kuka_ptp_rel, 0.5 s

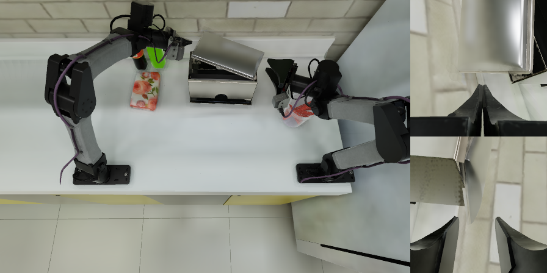R joints 16 84 26 46 -49 -98, 340 -195 168, 42 90 -14, 7 11 99, 43. L joints -23 115 87 -11 53 87, 446 83 174, 12 -92 -37, -61 23 -76, 0. Camera -158 25 878, 33 0 -94, -1 -100 -1

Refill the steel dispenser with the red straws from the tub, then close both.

R: PTP_REL {A1 1.76, A2 5.45, A3 0.68, A4 7.16, A5 1.40, A6 2.19}
R: GRIP(43.1)
L: PTP_REL {A1 -3.15, A2 -0.01, A3 -0.68, A4 2.72, A5 -2.50, A6 -2.74}
